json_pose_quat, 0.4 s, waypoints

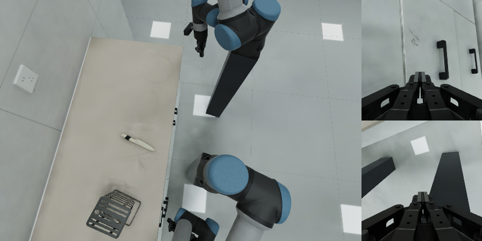R 221 -313 421, -23 29 -93, -14 -95 -27, 1. L 112 649 149, 73 -20 -66, -68 -6 -73, 2. Camera 134 373 1371, 8 -26 -96, -95 -30 0
{"right": {"position": [0.221, -0.313, 0.421], "rotation": [0.142, -0.980, 0.053, 0.126], "gripper": 0.001}, "left": {"position": [0.112, 0.649, 0.149], "rotation": [0.212, -0.635, 0.652, -0.356], "gripper": 0.002}}

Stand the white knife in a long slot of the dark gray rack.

{"right": {"position": [0.221, -0.312, 0.421], "gripper": 0.000}, "left": {"position": [0.094, 0.560, 0.264], "rotation": [0.061, -0.522, 0.787, -0.324], "gripper": 0.037}}
